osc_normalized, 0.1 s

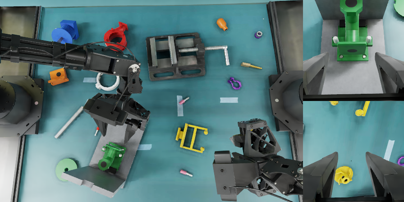R -140 -194 149, 25 16 -95, 95 16 28, 34. L -108 114 102, -72 27 -64, 36 93 -1, 57. Camera -142 2 673, 23 2 -97, -1 -100 -2

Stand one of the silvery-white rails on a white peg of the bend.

[-0.054, -0.025, -0.051, -0.078, 0.050, -0.051, 0.07, 0.000, 0.000, 0.000, 0.000, 0.000, 0.000, -0.50]
